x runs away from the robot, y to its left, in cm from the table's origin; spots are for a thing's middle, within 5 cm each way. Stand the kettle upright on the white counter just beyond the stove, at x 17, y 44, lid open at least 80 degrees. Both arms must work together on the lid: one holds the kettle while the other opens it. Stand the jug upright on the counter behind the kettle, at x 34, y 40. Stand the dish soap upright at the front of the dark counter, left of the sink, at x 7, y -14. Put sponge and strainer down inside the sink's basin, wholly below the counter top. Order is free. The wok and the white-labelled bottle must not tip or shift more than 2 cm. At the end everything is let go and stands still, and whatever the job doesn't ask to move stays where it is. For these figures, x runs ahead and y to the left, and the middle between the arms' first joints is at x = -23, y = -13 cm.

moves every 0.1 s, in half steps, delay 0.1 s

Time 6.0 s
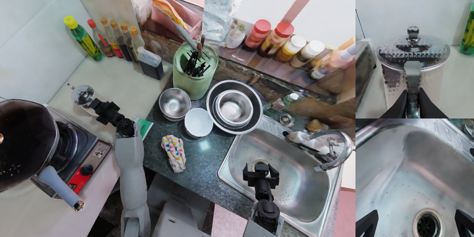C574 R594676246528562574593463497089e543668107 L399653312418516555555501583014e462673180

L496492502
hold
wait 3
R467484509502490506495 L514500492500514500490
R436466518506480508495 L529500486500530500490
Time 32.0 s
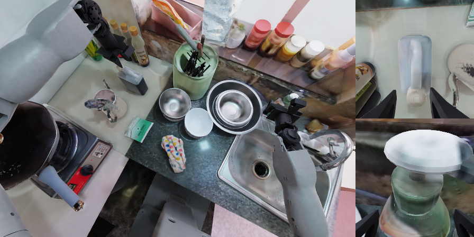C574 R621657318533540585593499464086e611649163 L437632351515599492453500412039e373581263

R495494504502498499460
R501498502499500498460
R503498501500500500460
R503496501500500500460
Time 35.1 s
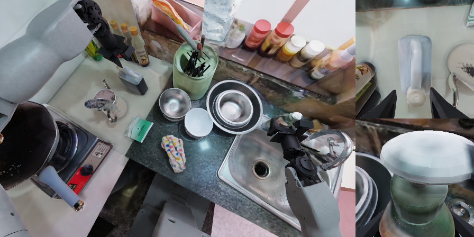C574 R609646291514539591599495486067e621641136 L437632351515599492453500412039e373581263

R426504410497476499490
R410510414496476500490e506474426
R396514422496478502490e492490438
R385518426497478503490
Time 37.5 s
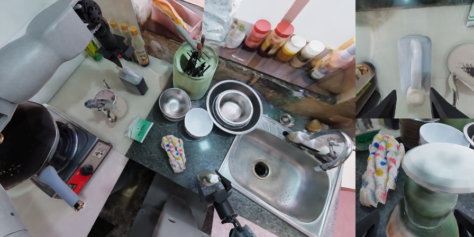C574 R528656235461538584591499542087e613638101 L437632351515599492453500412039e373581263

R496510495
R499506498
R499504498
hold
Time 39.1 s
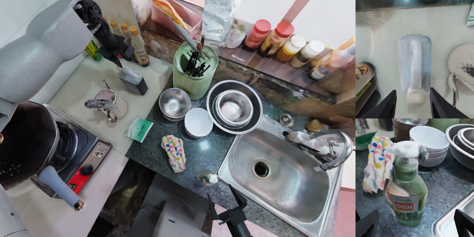C574 R539648223467538586593498537085e627613094 L437632351515599492453500412039e373581263

R595472493501520493493e574352537
R604474511501526493490e569362551
R608478520500530494494e564370565
R606484541500534494492e533440538
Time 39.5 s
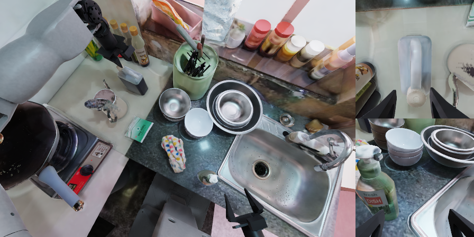C574 R554644222479538590597495525072e636595097 L437632351515599492453500412039e373581263

R600488558500534494495e499514507
R577490570501528497494
R557498569501528502500
R556500577499530503495e428666493
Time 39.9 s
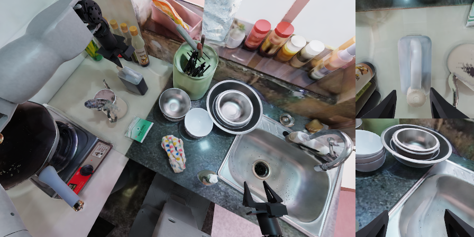C574 R571643232499540592600492505064e637596100 L437632351515599492453500412039e373581263

R561498589501532502500e422678515
R572500605499538503494e411692541
R578502615499542503500e400702567
R583502626498544505494e387710592
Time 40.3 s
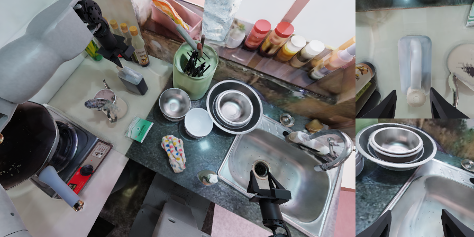C574 R579644241512541590599491491057e628616099 L437632351515599492453500412039e373581263

R587502637498548505500e375712617
R589504643496550506495e364710641
R590504649496552506500e355702662
R587504648496550506500e353688672
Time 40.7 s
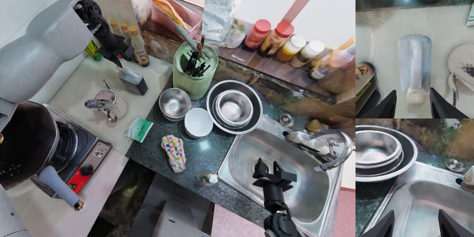C574 R588645252526542587597491476050e618635107 L437632351515599492453500412039e373581263

R583502648496550506500e350672681
R580502646496548506494e349656688
R579502645496548506494e349638695
R579504645494548507495e349622699
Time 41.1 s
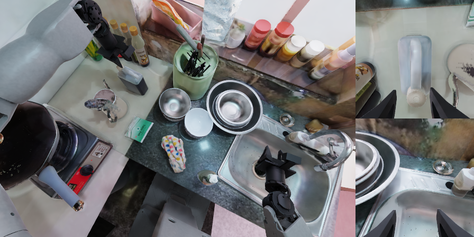C574 R597647263539543581592492461045e606651119 L437632351515599492453500412039e373581263

R581506642495548509500e348606704
R583510639493548509500e347590704
R586514633494550511500e341576707
R589526626491550515500e330562707
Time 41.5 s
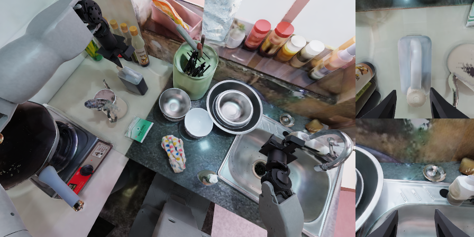C574 R606648275551545573584492447042e593662136 L437632351515599492453500412039e373581263

R592538618490552517500e324548707
R598554606488554522500e318534708
R603568598485556528500e315516711
R606584588485558532500e316500715
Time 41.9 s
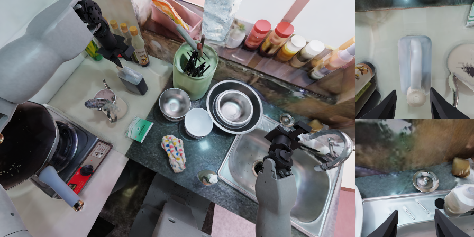C574 R617651286561549563574493433042e579668153 L437632351515599492453500412039e373581263

R610598582482560536500e325480720
R604604574483560537500e339464716
R596608569482556540500e357450713
R568594559486544534500e386452673
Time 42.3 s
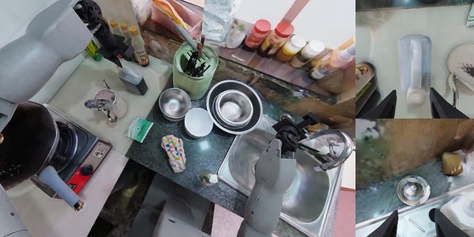C574 R631657292568556547559496419042e564669171 L437632351515599492453500412039e373581263

R535576548488530529500e413458634
R510554539491518521500e439468593
R493526529496508512500e463480552
R491502515
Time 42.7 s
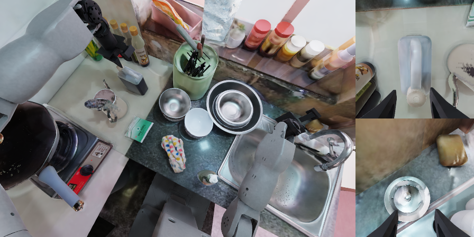C574 R638668297566567532546498411042e553664189 L437632351515599492453500412039e373581263

R501492502
R507498497
R506498498
R504498498
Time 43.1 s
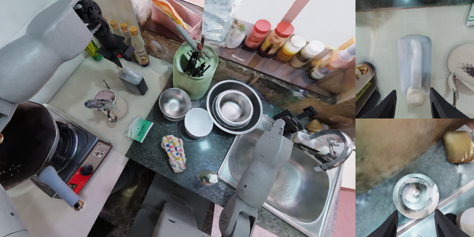C574 R637668299566568533546499411042e551663191 L437632351515599492453500412039e373581263

hold
hold
R516508508
R531518517501500502500
R537530521
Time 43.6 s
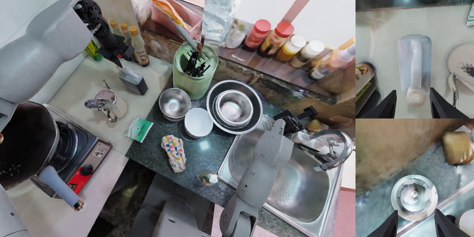C574 R638669300566568532546498411042e552663191 L437632351515599492453500412039e373581263

R536534518e512490519
R523532514e502492514
R513530510
R504524516
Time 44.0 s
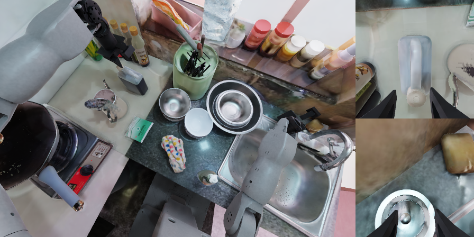C574 R647676301566568531544498410042e556661193 L437632351515599492453500412039e373581263

R508520514
R508510508
R502500504
R497498503501500502495
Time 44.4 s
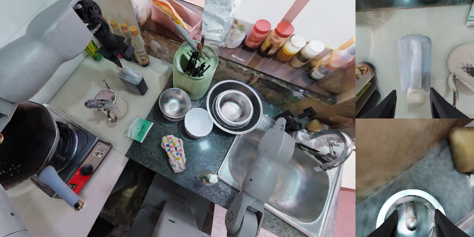C574 R647680303566568532545498411042e557661194 L437632351515599492453500412039e373581263

R496498506501498502495
R496496506500498500490
R498496505500500500490
R497500503500500500490
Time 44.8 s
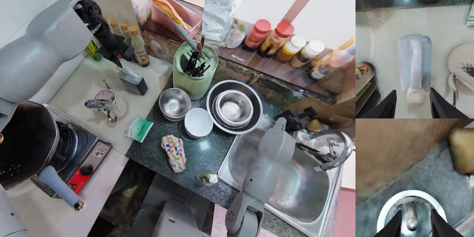C574 R648679303566568532545499411031e557661194 L437632351515599492453500412039e373581263

R499500503500500500490
R500500500500500500490
R500500500500500500490
R500500500500500500491
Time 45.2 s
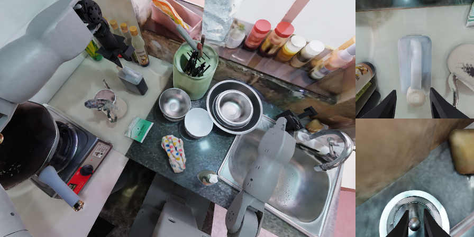C574 R648679303566568532545499411015e557661194 L437632351515599492453500412039e373581263

R500500500500500500493
R498500501500500500495
R500500500500500500495
R489476494500500500505
